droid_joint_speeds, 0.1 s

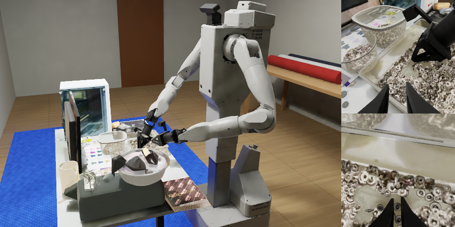R joints -25 -33 62 87 -75 -27 -31, 563 -47 16, 52 30 -80, 26 -95 -18, 9. L joints 7 48 -45 -100 30 2 12, 509 101 122, 58 -73 -36, -80 -60 -7, 21. Torso joints -206. Base. Camera 985 1687 893, -32 -88 -34, -94 34 0

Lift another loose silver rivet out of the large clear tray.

[0.02, -0.06, -0.03, 0.25, -0.26, -0.19, -0.14, 0.95, 0.08, 0.00, -0.02, 0.15, -0.08, -0.25, 0.24, 0.76, 0.000, 0.000, 0.000, 0.00]
